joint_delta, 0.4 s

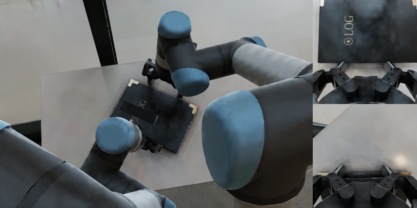R joints -175 -55 104 -134 -86 42, 564 -49 13, -9 7 -99, -60 -80 0, 85. L joints -222 -65 141 -183 -88 -5, 427 57 14, 24 -18 -95, -60 -80 0, 85. Camera 100 70 1029, 38 -8 -92, -19 -98 0

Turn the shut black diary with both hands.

R539523456530489390500 L453475516535554312500
